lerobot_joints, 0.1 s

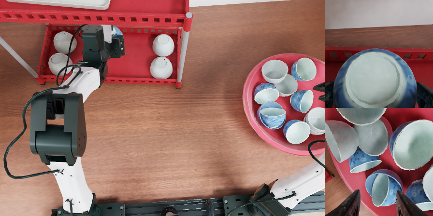R joints -49 117 101 -81 -32 -4, 309 -460 155, 31 43 -85, -64 -57 -52, 35. L joints -6 121 77 12 2 -2, 574 180 104, 82 -14 -55, -12 -99 6, 74. Camera 33 38 899, 33 -2 -95, -6 -100 0
{"right_j1.pos": -49.2, "right_j2.pos": 117.2, "right_j3.pos": 100.8, "right_j4.pos": -81.4, "right_j5.pos": -31.9, "right_j6.pos": -4.0, "right_grip.pos": 36, "left_j1.pos": -6.4, "left_j2.pos": 121.3, "left_j3.pos": 76.8, "left_j4.pos": 11.8, "left_j5.pos": 2.5, "left_j6.pos": -2.2, "left_grip.pos": 77}

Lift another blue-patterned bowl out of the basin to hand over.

{"right_j1.pos": -49.2, "right_j2.pos": 119.2, "right_j3.pos": 102.7, "right_j4.pos": -82.0, "right_j5.pos": -32.5, "right_j6.pos": -3.4, "right_grip.pos": 37, "left_j1.pos": -6.7, "left_j2.pos": 122.9, "left_j3.pos": 78.0, "left_j4.pos": 10.5, "left_j5.pos": -1.0, "left_j6.pos": -0.4, "left_grip.pos": 35}
